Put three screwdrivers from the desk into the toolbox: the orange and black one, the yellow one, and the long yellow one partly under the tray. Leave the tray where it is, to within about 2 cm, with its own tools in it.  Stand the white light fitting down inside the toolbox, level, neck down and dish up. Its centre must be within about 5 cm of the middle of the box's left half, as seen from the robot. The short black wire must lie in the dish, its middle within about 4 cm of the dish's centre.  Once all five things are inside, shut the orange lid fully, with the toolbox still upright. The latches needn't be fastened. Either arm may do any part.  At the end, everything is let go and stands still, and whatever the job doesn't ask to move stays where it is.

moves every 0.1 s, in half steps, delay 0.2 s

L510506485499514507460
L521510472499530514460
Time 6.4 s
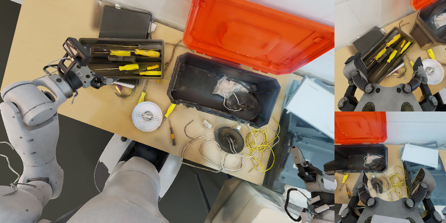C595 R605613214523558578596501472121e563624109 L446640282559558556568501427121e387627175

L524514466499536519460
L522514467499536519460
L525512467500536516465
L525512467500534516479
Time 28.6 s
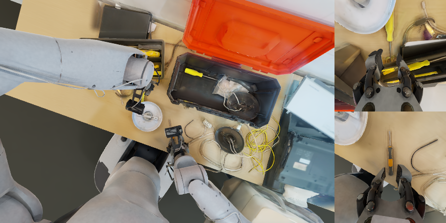C595 R504685201482594529597513518029e568623124 L469678261495599485405500533033e426552261

R492518502
R492514502
R493514504
R494514501
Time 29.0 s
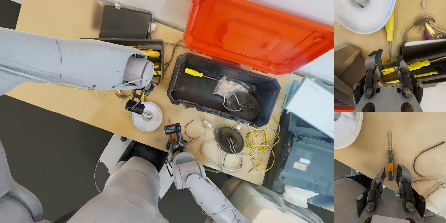C595 R504689202482594528597513518029e566624125 L469678261495599485405500533033e426552261

R494512501
R494512501
R492512502
R494510501
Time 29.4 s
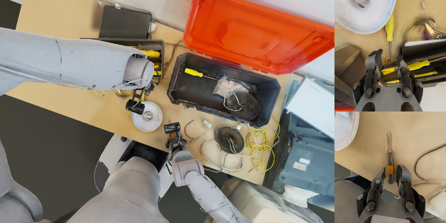C595 R503692203482594528597513518029e565625125 L469678261495599485405500533033e426552261

R496506500
R496502500
R495500498
R496500498
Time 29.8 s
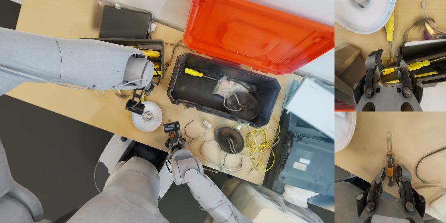C595 R503693203482594528597513518029e565625126 L469678261495599485405500533033e426552261

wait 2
R497502499501498502472
R498502501501500502472
R500502500500500500484
R500502500499500498489
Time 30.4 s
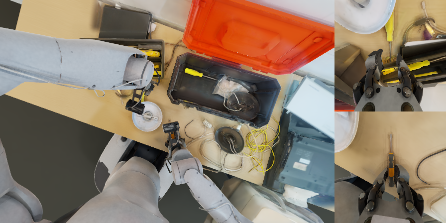C595 R502693203481594529597514519012e565625125 L469678261495599485405500533033e426552261

R505464493500500500489
R510426485500500500489
R513404490
R512402493
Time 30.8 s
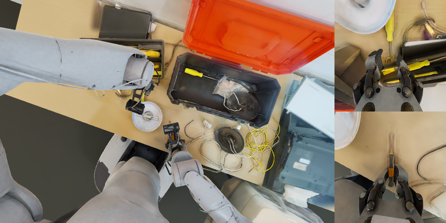C595 R503687200481594527597514518012e567624125 L469678261495599485405500533033e426552261

R514402492
R514400492
R509440500
R504478507e515484510
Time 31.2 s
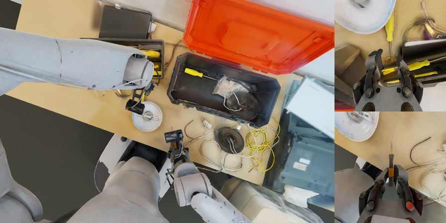C595 R505668197481594527597514518012e572620126 L469678261495599485405500533033e426552261

R502498503e511488507
R504498502
hold
hold
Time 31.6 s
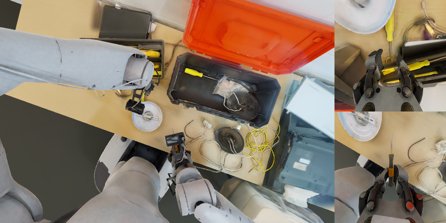C595 R505666198481594528597514518012e574617128 L469678261495599485405500533033e426552261

hold
R514476524504486495490
R528454546508472491490
R542460566510474490490
R545478567508478491490e530456545
R544486565507482492490e531452542
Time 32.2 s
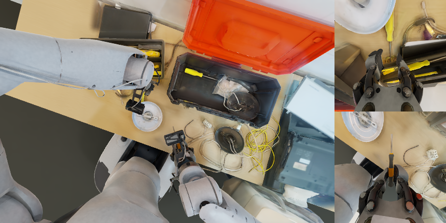C595 R510660204481594529594509534012e577613132 L469678261495599485405500533033e426552261

R551486565507482489490
R548488565507482489490
R544490565507480492490
R542488566507480492490e515462535
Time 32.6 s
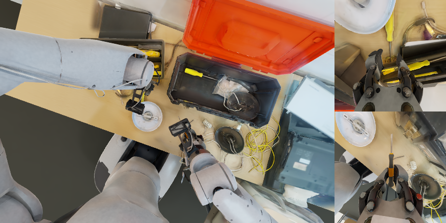C595 R519657218482594530587500550012e581606140 L469678261495599485405500533033e426552261

R543488568507482492490e516456537
R546486566507480492490
R545488564507480492490
R544490565507482492490
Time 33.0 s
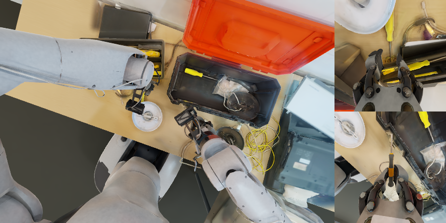C595 R526655229482593532579495561012e582601146 L469678261495599485405500533033e426552261

R542488566507482492490
R542490566507480492490e500470537
R542490566507480492490e498468538
R542492561506482490490
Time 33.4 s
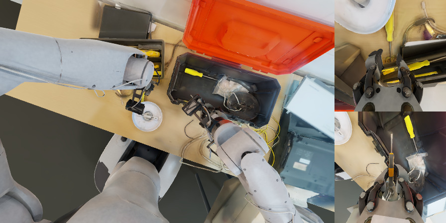C595 R535653243482593533567486573012e582597153 L469678261495599485405500533033e426552261

R538502563507478489490
R536514563508474491490
R525514543503482494490
R519528538502490496490
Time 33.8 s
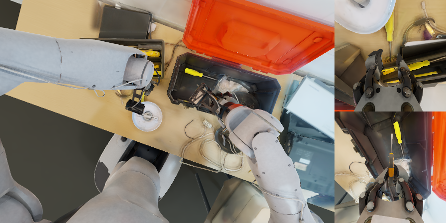C595 R542654254482592535553479582012e581594158 L469678261495599485405500533033e426552261

R514542545502492496490
R511538528
R499546519500496500490
R497562520
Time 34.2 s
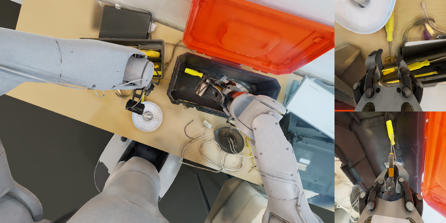C595 R545660261483592535548476584012e577595163 L469678261495599485405500533033e426552261

R501566513499498498490
R494566510
R491570512499496498490
R491568508
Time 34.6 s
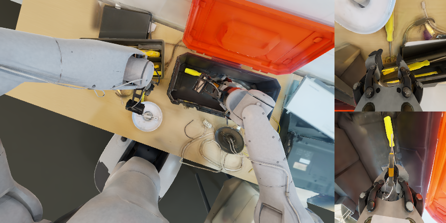C595 R545671265483591537546474585012e573598167 L469678261495599485405500533033e426552261

R491558505
R492548507500498500490
R494542506
R495530503
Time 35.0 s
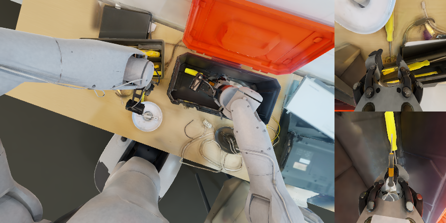C595 R544682267483592536544474586012e569601170 L469678261495599485405500533033e426552261

R497524502
R498522504
R498520501
R498516501
